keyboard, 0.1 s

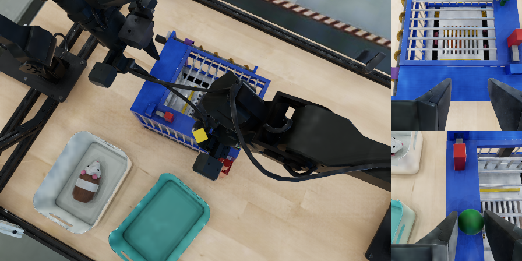R 15 555 134, -52 82 25, 43 0 90, 22. L -87 520 248, 50 84 -23, -43 1 -90, 34. Camera 732, 0 97 22, 100 0 0

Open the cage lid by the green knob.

R> d1 r10 w2 k2 j2 x6
